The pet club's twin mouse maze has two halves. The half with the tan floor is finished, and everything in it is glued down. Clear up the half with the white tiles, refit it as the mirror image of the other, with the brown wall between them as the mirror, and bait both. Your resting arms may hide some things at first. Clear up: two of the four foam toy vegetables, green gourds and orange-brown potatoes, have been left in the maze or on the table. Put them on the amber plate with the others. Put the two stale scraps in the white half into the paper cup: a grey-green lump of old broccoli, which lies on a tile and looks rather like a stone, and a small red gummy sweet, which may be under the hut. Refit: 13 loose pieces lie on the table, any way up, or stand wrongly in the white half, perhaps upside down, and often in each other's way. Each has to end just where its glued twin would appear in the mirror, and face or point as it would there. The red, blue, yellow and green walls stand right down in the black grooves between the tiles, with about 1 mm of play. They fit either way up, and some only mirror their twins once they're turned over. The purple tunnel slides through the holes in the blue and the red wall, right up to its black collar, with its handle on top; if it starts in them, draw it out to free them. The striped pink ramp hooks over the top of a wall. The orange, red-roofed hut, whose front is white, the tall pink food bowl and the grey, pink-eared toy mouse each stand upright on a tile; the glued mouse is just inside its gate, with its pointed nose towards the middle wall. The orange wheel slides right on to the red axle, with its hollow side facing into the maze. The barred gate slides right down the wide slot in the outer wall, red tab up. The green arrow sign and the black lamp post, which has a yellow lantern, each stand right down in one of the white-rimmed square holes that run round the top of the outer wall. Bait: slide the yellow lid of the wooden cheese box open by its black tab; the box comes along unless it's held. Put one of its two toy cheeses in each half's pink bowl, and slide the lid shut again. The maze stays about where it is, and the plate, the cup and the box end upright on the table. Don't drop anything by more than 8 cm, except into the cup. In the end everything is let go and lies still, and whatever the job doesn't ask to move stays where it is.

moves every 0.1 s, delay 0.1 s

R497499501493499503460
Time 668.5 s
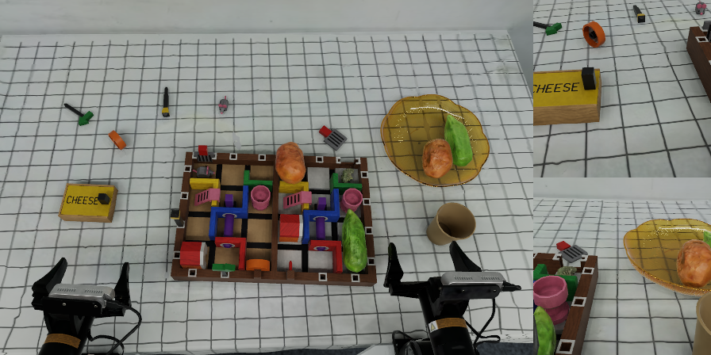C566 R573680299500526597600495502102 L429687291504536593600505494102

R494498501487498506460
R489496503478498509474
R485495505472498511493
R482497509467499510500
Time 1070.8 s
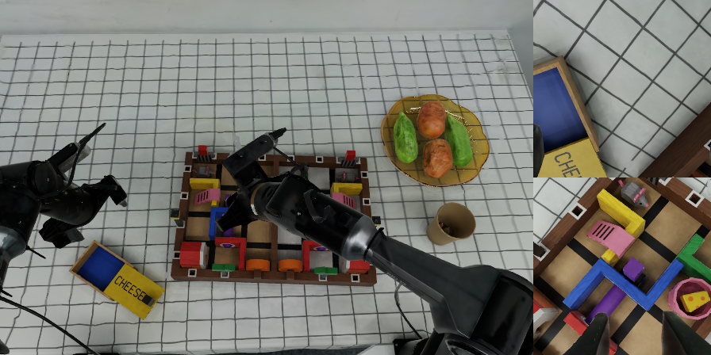C566 R483678312465587536574501567027 L424687304510599512565485575089

R436519458502487500500 L481539461484477492500
R439520455502487500500 L491553475479487491500
R442521450502487500500 L499552487481496491500
R445521447502487501500 L501545492485500493500
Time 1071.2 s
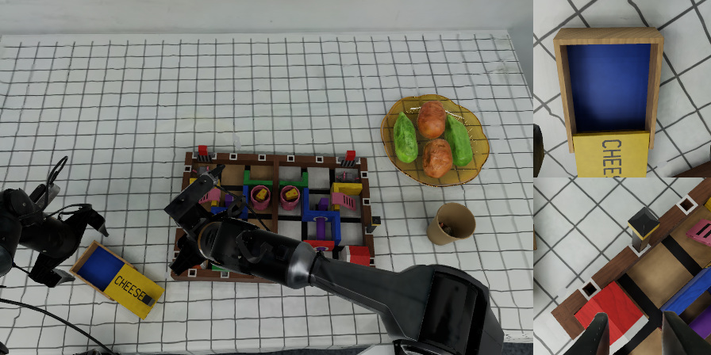C566 R466685298462587531564501577027 L421700295517598495550496586089

R450522444501488501500 L502525496492501496500
R454522443501488501500 L501511498496501497500
R467525459502491501500 L501503499
R479527475502495501500
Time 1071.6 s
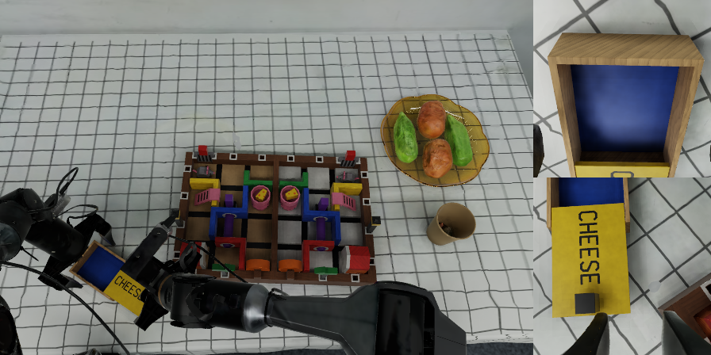C566 R453695278458587525553501585027 L421707295520597489550500586089

R490518491502498501500 L502500499
R496509500 L502500499
R500503502
hold
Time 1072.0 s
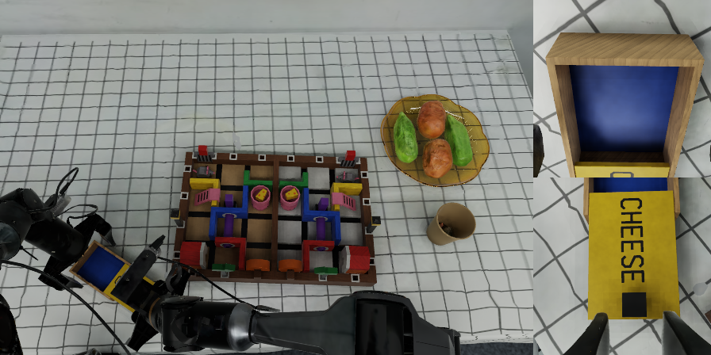C566 R450699276457586525552501585027 L421707295521597488551499586089

hold
hold
hold
hold
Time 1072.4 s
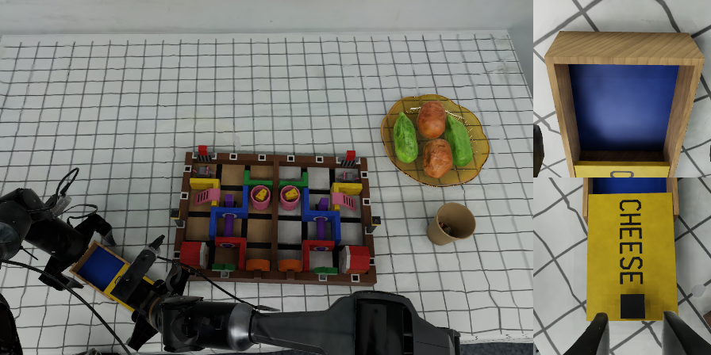C566 R450699276457586526551500586027 L422707295521597488551499586089

hold
hold
hold
R496509499 L502509499
R493517499500501500500 L504519497
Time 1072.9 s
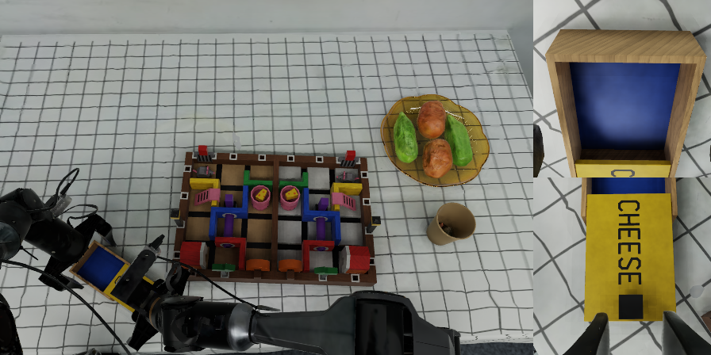C566 R450700276457586527552499586027 L422708294522597487551500586089

R490522502 L505526497
R487522505 L505528498
R489512504 L504519500
R491502503 L502510501
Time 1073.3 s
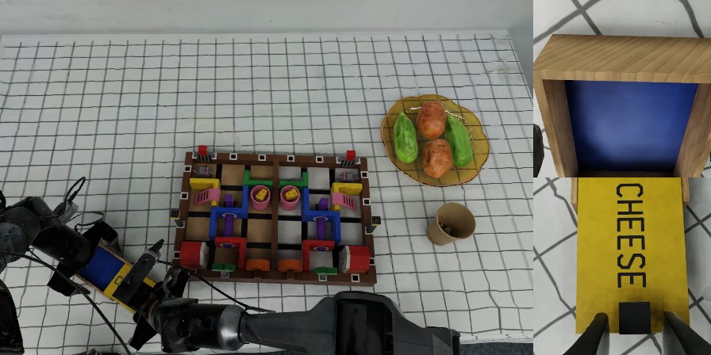C566 R448709276459587527552498585027 L423715293522597487550500587089

R494495502 L501504501
R494493502 L501502501
R495494502500501502473 L501502501501501501460
R495494502500501502473 L501502501501501501460
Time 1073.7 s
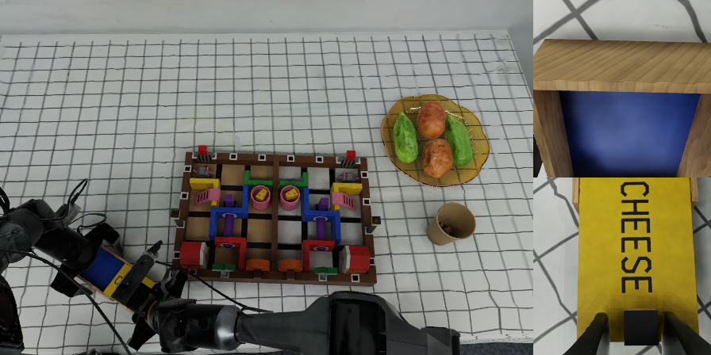C566 R447708277458587527552499586015 L423715293522597487550500586076

R497496502500500502486 L500501500501501501460
R497496501500500501486 L500501500501501501460
R497496501500500501486 L501501500501501501460
R498496501
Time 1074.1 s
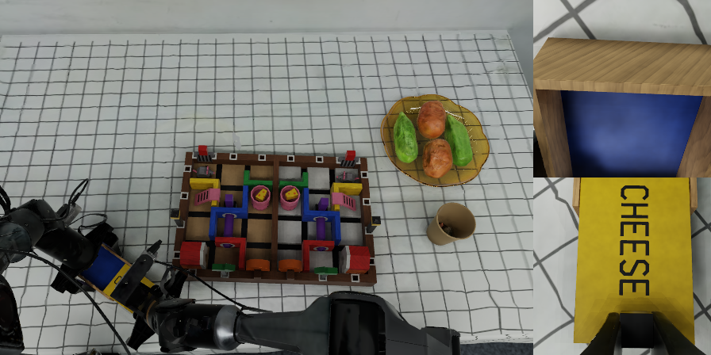C566 R447708277458587527552499585015 L423715293522597487551500586076

R498496501
R498497500
R499497500
R499497500
R499497500
R499497500
R499498500
R499498500
R499498500
R499498500
R499498500
R499498500
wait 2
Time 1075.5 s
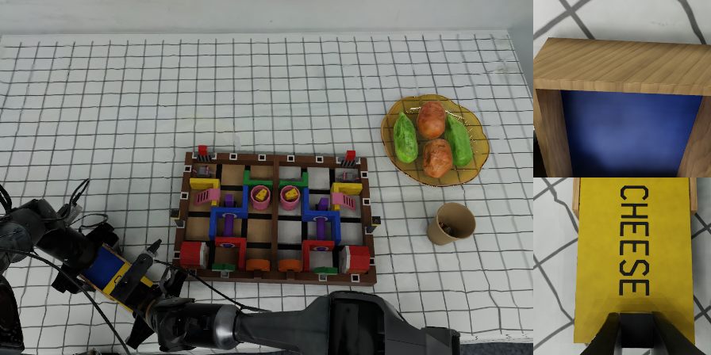C566 R447708277458587527553499585015 L424715293522597487551500586076

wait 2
R492498505 L501501498
R484497510 L503501497
R478497514 L502501497
R477496515 L501501498
R477496514
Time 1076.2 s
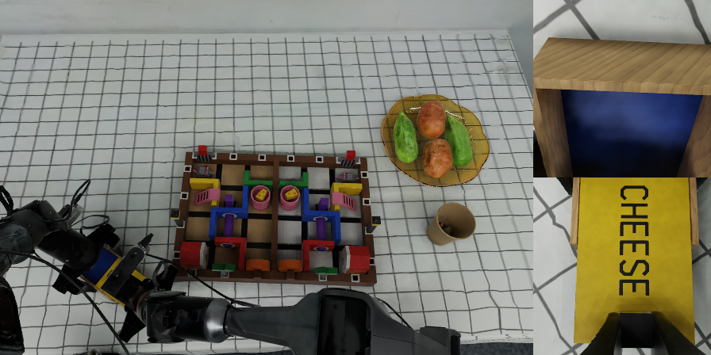C566 R440708281458587527553499585015 L424715293521597488551500586076

R477496514
R477496514
R477496514
R478496513500500501490
